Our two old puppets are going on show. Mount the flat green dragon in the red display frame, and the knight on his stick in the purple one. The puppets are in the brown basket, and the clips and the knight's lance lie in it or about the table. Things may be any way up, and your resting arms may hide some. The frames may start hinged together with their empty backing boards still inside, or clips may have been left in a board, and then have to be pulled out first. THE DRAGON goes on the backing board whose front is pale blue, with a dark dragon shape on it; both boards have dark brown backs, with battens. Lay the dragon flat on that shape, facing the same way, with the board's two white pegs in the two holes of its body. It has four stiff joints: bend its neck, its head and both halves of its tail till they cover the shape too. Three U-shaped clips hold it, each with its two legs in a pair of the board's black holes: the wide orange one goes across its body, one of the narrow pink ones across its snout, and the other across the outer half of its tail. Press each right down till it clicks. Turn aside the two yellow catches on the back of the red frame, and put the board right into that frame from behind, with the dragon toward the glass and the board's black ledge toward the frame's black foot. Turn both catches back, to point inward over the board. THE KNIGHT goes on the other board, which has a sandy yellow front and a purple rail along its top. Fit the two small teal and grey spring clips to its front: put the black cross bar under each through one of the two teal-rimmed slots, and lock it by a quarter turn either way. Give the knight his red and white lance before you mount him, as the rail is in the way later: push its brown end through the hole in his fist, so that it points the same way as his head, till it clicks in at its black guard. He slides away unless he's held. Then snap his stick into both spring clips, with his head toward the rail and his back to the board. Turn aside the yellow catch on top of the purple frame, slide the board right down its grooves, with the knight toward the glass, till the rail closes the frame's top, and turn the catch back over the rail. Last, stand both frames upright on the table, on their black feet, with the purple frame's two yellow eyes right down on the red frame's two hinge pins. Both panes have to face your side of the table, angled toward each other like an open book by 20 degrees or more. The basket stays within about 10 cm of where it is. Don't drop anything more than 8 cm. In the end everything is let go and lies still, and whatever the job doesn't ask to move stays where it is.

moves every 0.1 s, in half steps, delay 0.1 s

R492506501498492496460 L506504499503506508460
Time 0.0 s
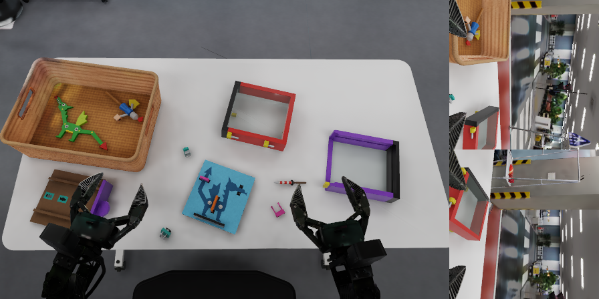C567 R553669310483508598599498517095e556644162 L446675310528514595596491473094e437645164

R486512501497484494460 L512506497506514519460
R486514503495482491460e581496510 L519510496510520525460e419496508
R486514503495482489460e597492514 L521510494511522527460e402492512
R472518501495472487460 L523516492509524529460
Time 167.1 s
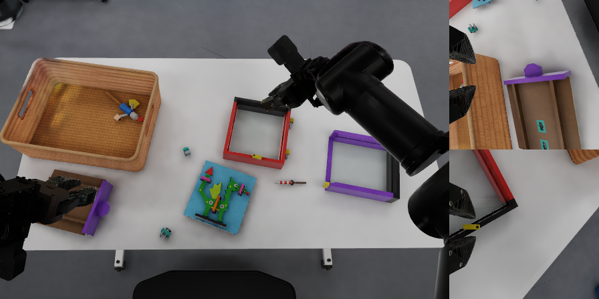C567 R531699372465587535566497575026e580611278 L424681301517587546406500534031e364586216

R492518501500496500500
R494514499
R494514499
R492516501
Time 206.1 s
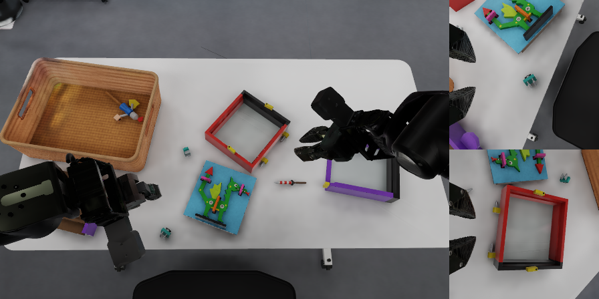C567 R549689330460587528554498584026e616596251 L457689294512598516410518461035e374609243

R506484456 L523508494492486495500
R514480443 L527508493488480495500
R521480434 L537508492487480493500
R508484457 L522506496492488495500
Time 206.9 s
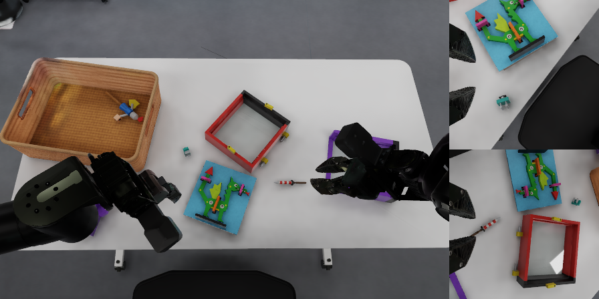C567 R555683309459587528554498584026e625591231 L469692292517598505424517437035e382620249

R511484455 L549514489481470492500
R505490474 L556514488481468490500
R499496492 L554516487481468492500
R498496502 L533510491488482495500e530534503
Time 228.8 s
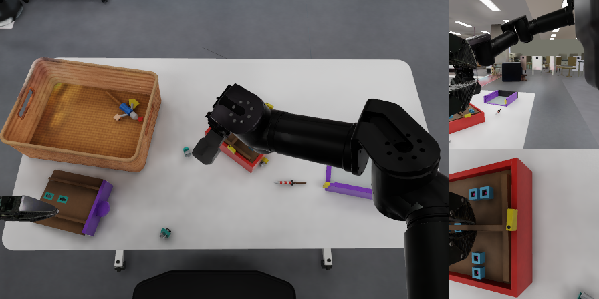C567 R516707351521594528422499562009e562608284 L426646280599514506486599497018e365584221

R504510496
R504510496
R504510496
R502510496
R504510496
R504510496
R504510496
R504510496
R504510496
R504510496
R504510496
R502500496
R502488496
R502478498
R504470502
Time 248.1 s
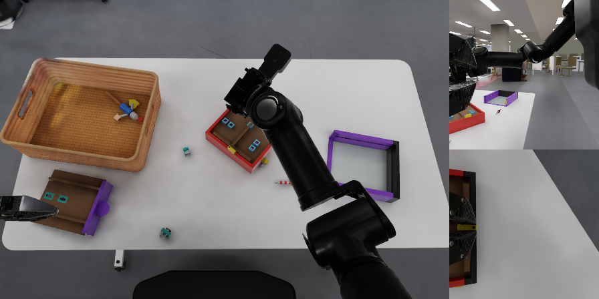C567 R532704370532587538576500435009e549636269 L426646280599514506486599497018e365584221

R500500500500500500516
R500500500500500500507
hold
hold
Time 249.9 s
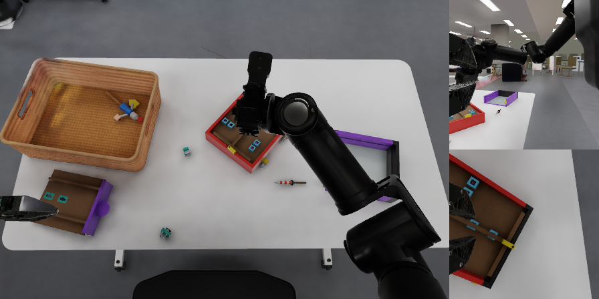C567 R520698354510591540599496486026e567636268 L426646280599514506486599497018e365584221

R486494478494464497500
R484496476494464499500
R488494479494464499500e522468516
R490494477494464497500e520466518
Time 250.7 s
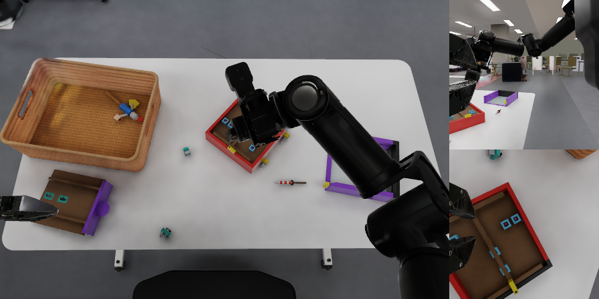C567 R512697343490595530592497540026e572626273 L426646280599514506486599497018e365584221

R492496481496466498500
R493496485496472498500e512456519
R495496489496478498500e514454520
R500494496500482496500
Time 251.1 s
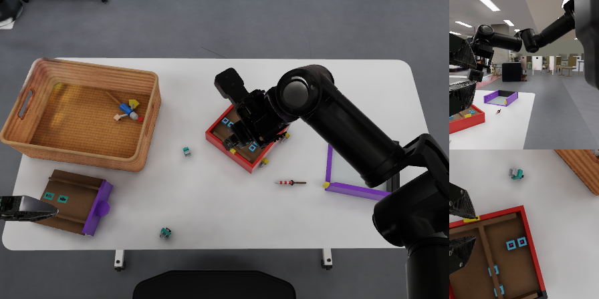C567 R508697338484596523580500560026e573620277 L426646280599514506486599497018e365584221

R501496494500484498500
R497498490498484498500
R502498498500490498500e507468511
R498496498500490500500e509464513
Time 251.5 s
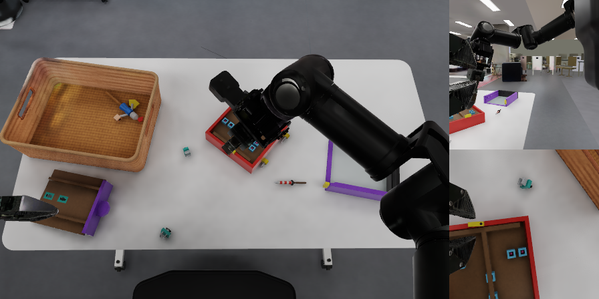C567 R507696336482596519573500569026e573616279 L426646280599514506486599497018e365584221

R504498496498486498500
R502498500500490498500
R502496502
hold
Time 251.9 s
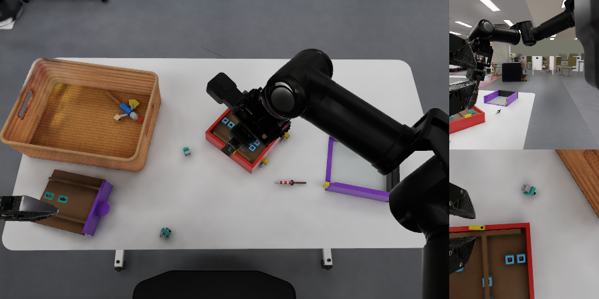C567 R507696335481597517568501573026e574611280 L426646280599514506486599497018e365584221

R502498504
R502498504
R502498504
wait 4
R498514502500504498500
R496524504
R492530497498504500500
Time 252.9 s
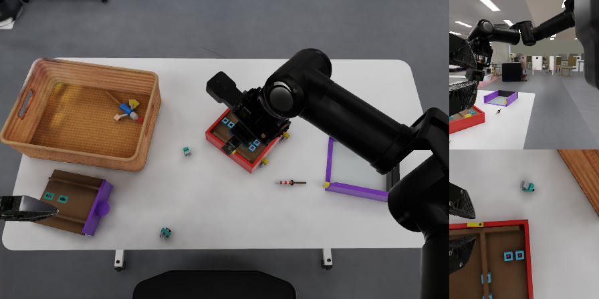C567 R507697336482597519569499573026e573611280 L426646280599514506486599497018e365584221

R496526498498506500500
R496520498e498496502
R494516497e500492504
R500514502
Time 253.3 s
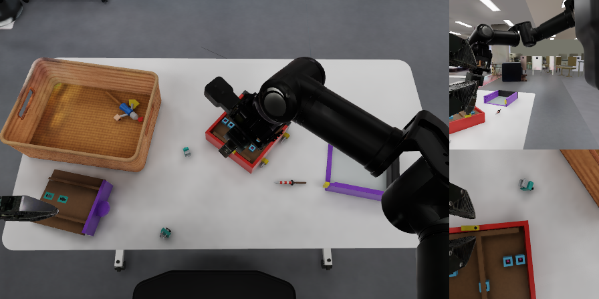C567 R506702336482597518571500571026e572613280 L426646280599514506486599497018e365584221

R498514504
R496514502
R498510500500500500475
R498506496500500500475
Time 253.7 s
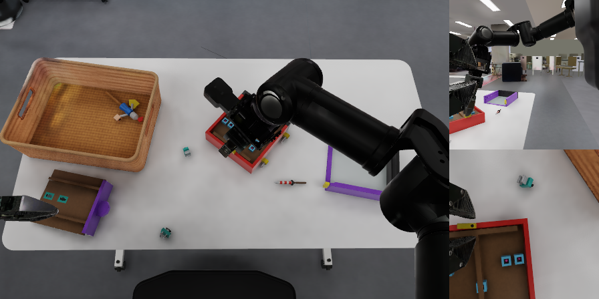C567 R506704337483597519571499571022e571612281 L426646280599514506486599497018e365584221

R498504496500500502483
R498504498500502502494
R498504498500502500493
R498504496498500500493
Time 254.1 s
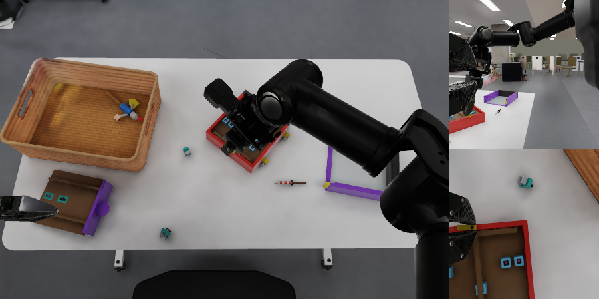C567 R505704337482597519571499571008e571613281 L426646280599514506486599497018e365584221

R500504496
R500504498
R500502498
R500502496
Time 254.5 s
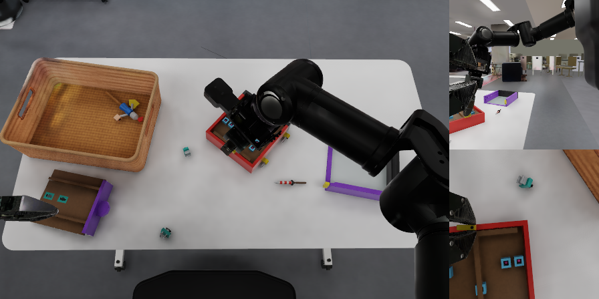C567 R505704337482597518571500571008e571613281 L426646280599514506486599497018e365584221

R500504496
R500504498
R500502496
R500502496
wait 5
R500504498500488500493
R500504498500476500493
R502506498500468500493
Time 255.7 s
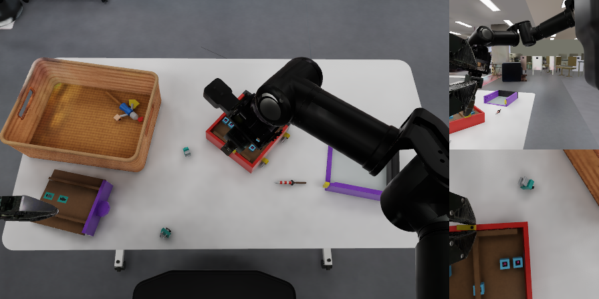C567 R505704337481597517567500575008e571611281 L426646280599514506486599497018e365584221

R502506500500464500493
R502506500500462500493
R502506498500462498493
R504506498500462498493
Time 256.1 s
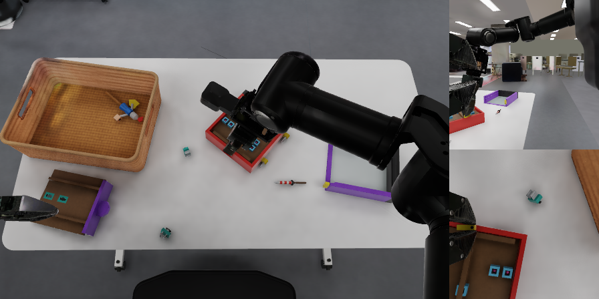C567 R505704337476596512545500589008e572606283 L426646280599514506486599497018e365584221

R504506498500462498493
R504506500502464498493
R504506500502464498493
R504506500500462498493
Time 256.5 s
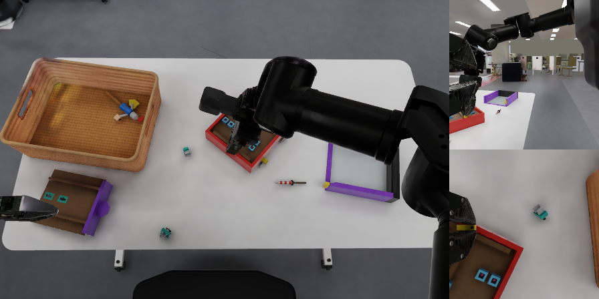C567 R505704337474596505520500598008e572601284 L426646280599514506486599497018e365584221

R504506500500462498493
R504506500500462498493
R504506500500462498493e498506500
R504506500502464498493e496510500
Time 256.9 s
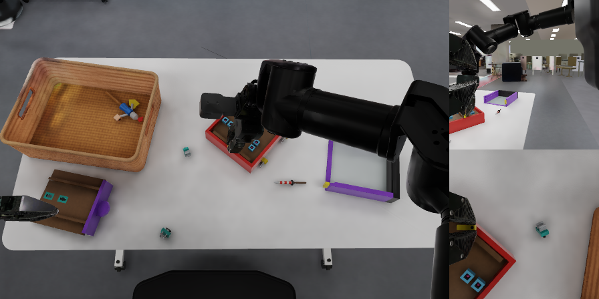C567 R505704337474597498492500600008e571599284 L426646280599514506486599497018e365584221

R504506502500466500493
R504506502500464500493
R504506502500464498493
R504506502502464498493
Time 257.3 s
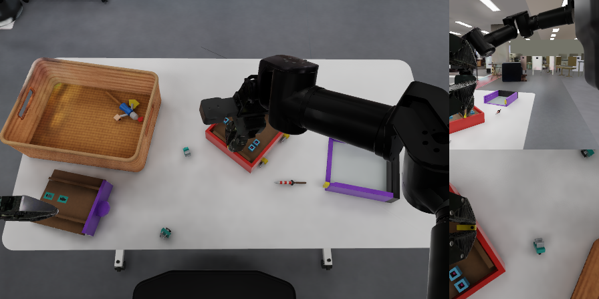C567 R505704337475596491466500594008e569600284 L426646280599514506486599497018e365584221

R504506502502464498493
R502506502500462498493
R502506502500464498493
R502506504500464500493e470530499
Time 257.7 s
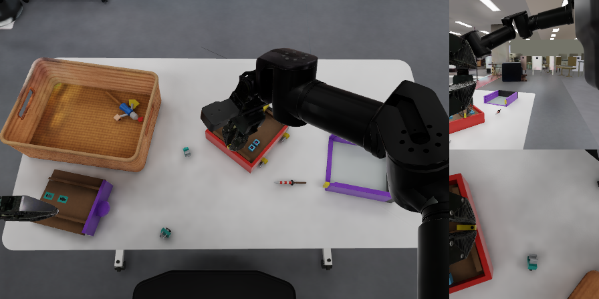C567 R505704337479596485442500581008e564602285 L426646280599514506486599497018e365584221

R502506504502464500493e462534496
R502506504500472500493
R502506504500476498493
R502506504502488498493
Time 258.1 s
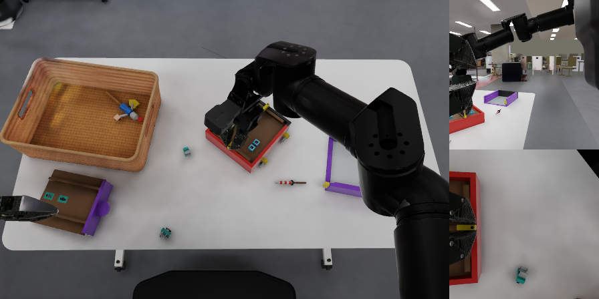C567 R504704337483596480424500565008e557607285 L426646280599514506486599497018e365584221

R502506504
R504504502
R504504502
R502506502
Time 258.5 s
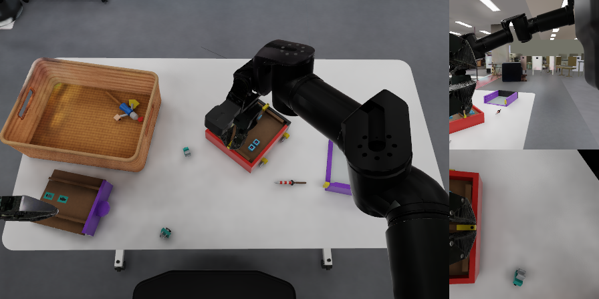C567 R504704337484597479422500562008e554608285 L426646280599514506486599497018e365584221

R502506502
R504504502
R504504502
R504506502
R502506502
R504504502
R504504502
R502506502
R502502502
R502500500
R502500500500500500519
R502500500500500500519
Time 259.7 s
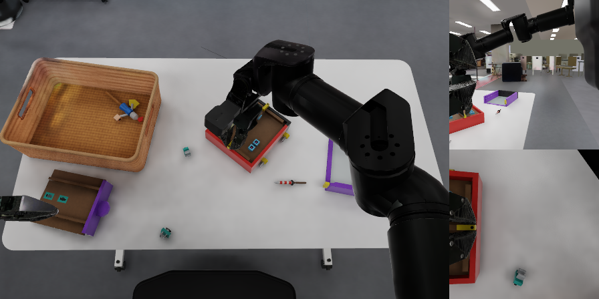C567 R504704337484597480422500563009e555607285 L426646280599514506486599497018e365584221

R502500502500500500516
R498494504502500500507
R498494504
R499494506
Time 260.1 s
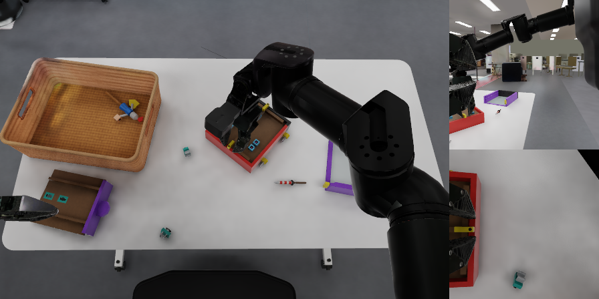C567 R504705336484597479422500562025e555608285 L426646280599514506486599497018e365584221

R503496506
hold
R504472504
R513446513
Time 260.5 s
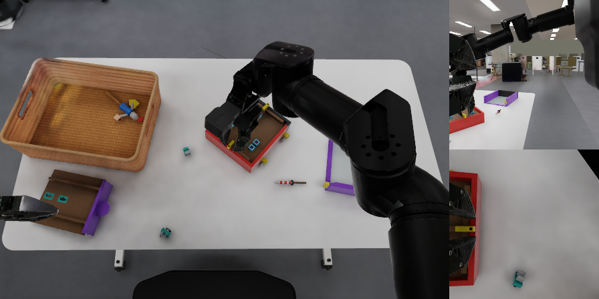C567 R505704337484597480422500562025e556606285 L426646280599514506486599497018e365584221

R534452505505510490500
R549474491508516479500
R559492472509516473512e569466493
R559500470509518473512e555478491
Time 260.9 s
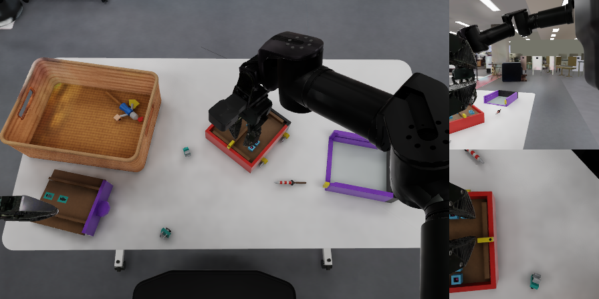C567 R513697338493599485428505570027e566598285 L426646280599514506486599497018e365584221

R556502467509518475509
R559502470509518473500
R561504470509518471500
R565506470509518471500
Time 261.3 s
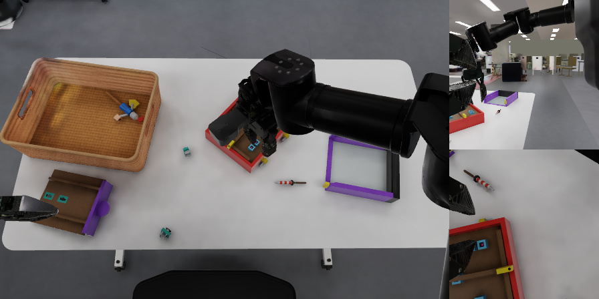C567 R526697332511599492442513580036e574594284 L426646280599514506486599497018e365584221

R564504468509518471500
R565504470511520471500
R563506470511520471500e498508500
R561506470509518471500e492512501
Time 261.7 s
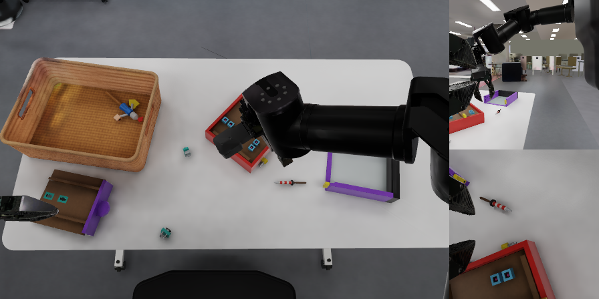C567 R540698328531595497458516589036e574592284 L426646280599514506486599497018e365584221

R560510466507520473500
R562510468507520473500
R562508468509520471500
R564508468509520471500
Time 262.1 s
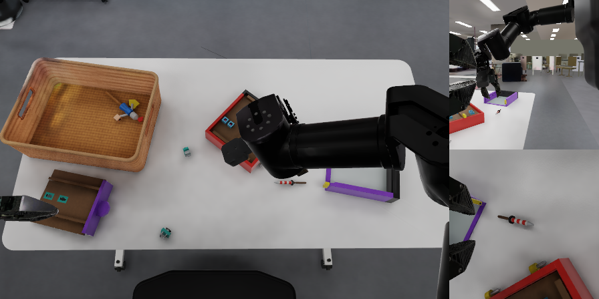C567 R553698323549587497477516596036e571594285 L426646280599514506486599497018e365584221

R562510468507518471500
R563508470507520471500
R563508470509520471500
R565508470509520471500
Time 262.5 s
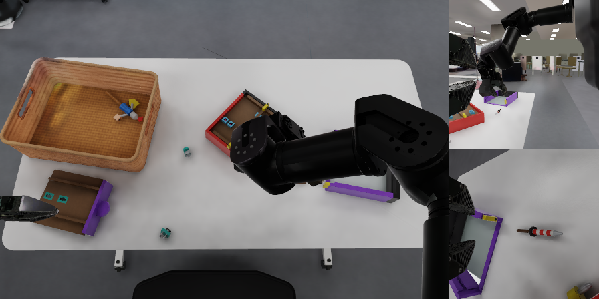C567 R566699317565576494494512599036e565598286 L426646280599514506486599497018e365584221

R561508470509518473500
R553506475506516477500
R540506478504514480500
R532504483504512484500
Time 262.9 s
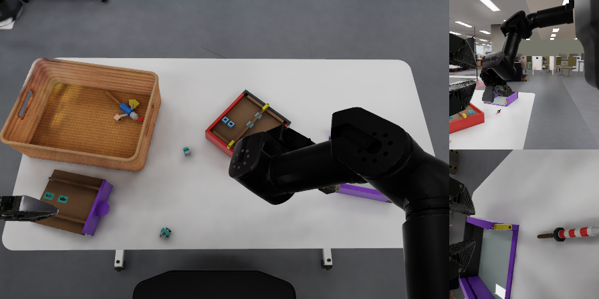C567 R577700313577564490509506599036e560604285 L426646280599514506486599497018e365584221

R526504485503508488500e492522495
R523504488503508490500
R517504490503506492500
R513502491505504494500
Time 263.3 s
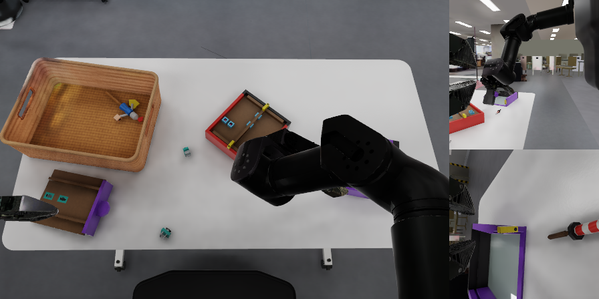C567 R583701310580557485516503599036e557607285 L426646280599514506486599497018e365584221

R513500493505502492500e457486504
R510494501505502492500
R514496497503504492500
R512498497503504494500
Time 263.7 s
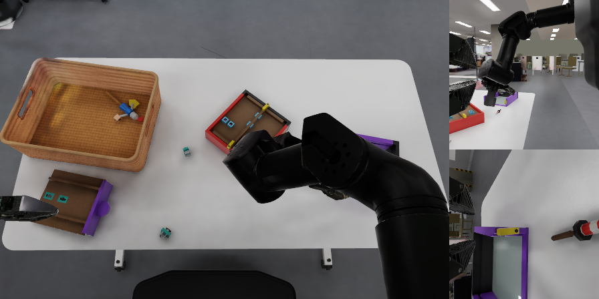C567 R585701309582554484518500598036e550606285 L426646280599514506486599497018e365584221

R504500496
hold
hold
hold
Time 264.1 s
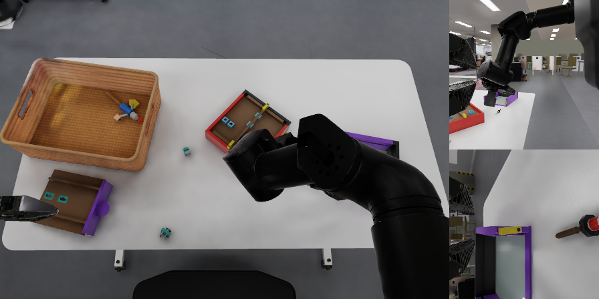C567 R586701309583553484520499598036e550606285 L426646280599514506486599497018e365584221

hold
R518512498500498504495
R532522497501498506495
R537524494501502506500
R517516494
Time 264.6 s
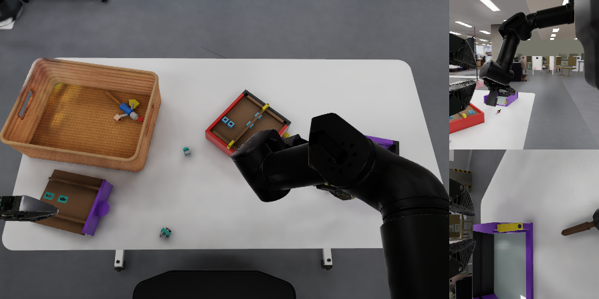C567 R590703309582555485519498598033e554607285 L426646280599514506486599497018e365584221

R512512497500500504500
R514514497
R519514496500500504500
R515512495
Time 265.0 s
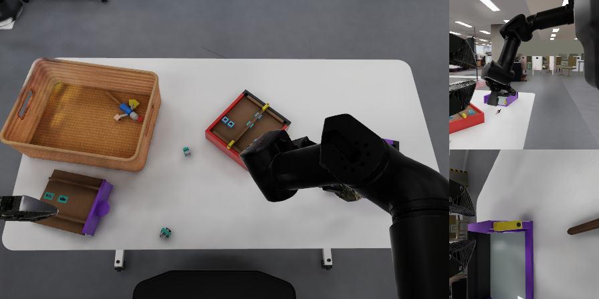C567 R594705309581557485519499598033e558608284 L426646280599514506486599497018e365584221

R510508497
R508510497
R510510497
R512510497
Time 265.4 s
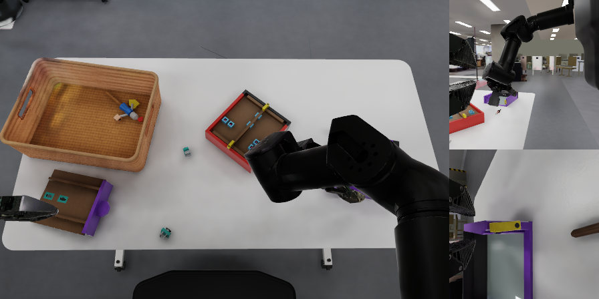C567 R596707308580557485519499598033e560608284 L426646280599514506486599497018e365584221

R510508497
R504506498500500502468
R502504498500500502468
R500502500500500500477
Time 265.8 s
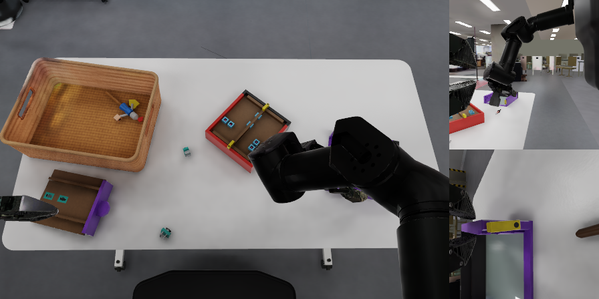C567 R597708308580558485519499598018e561609284 L426646280599514506486599497018e365584221

R500502500500500500488
R500502500500500500488
R500502500500500500488
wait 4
R500472500496506504490
R500444500491514507490
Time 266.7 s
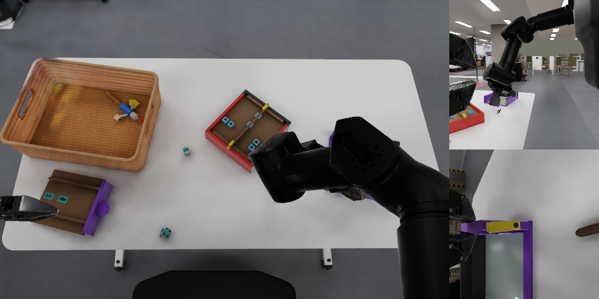C567 R597707308580558484520500598013e562607284 L426646280599514506486599497018e365584221

R501426510496510518490
R504424521503502526490
R498432516507500535490
R494438519508496537490
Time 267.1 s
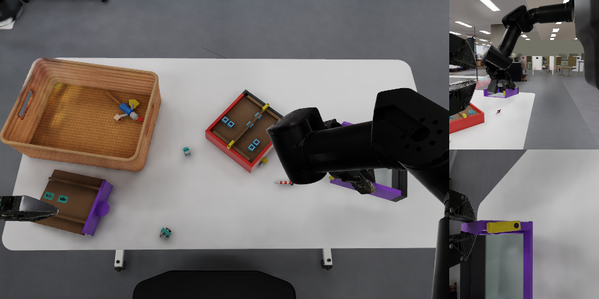C567 R597695309570569479523506597013e572591284 L426646280599514506486599497018e365584221

R494452518506496537490
R494464519506496537490
R498478520508498537490
R500486520508498537490e572460447
